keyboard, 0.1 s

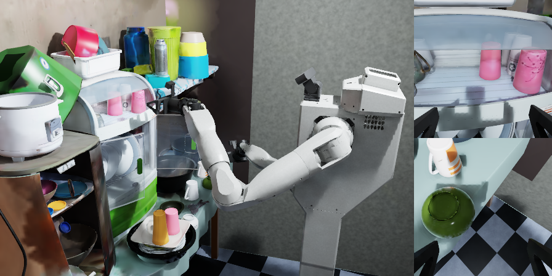R 153 933 2135, -25 71 66, 94 0 35, 89. L -237 449 1708, -86 1 52, 52 1 86, 89. Base. Head -7 36. Camera 1116, 0 34 94, 100 0 0

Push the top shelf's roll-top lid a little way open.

L> x1 B 5 1 0.2
